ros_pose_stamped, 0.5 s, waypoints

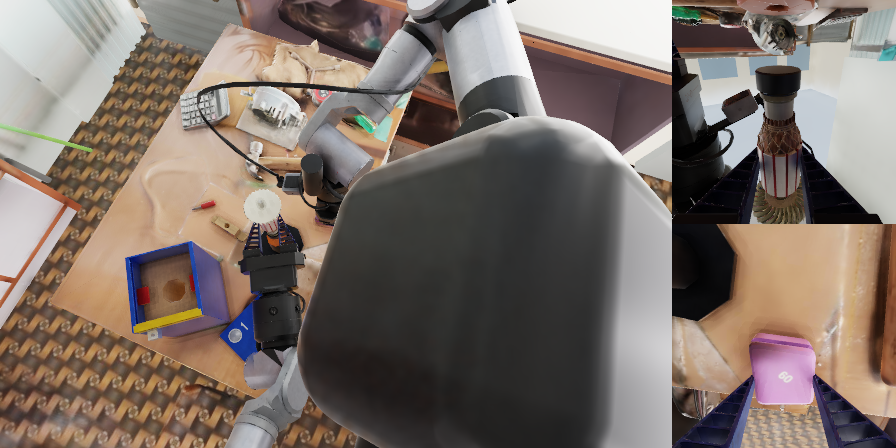R 231 -289 44, 9 1 -100, 11 -99 0, 59. L 330 -184 184, 42 -91 0, 91 42 0, 38. Camera 131 17 889, 9 -31 -95, -96 -29 0
right_pose: {position: {x: 0.2308, y: -0.2890, z: 0.0440}, orientation: {x: -0.998, y: -0.053, z: -0.045, w: 0.002}}
right_gripper: {position: 0.0587}
left_pose: {position: {x: 0.3297, y: -0.1842, z: 0.1841}, orientation: {x: 0.382, y: 0.597, z: -0.383, w: 0.593}}
left_gripper: {position: 0.0385}

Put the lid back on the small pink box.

right_pose: {position: {x: 0.2308, y: -0.2890, z: 0.0380}, orientation: {x: -0.998, y: -0.054, z: -0.044, w: 0.002}}
right_gripper: {position: 0.0722}
left_pose: {position: {x: 0.3300, y: -0.1839, z: 0.1839}, orientation: {x: 0.381, y: 0.597, z: -0.383, w: 0.593}}
left_gripper: {position: 0.0000}
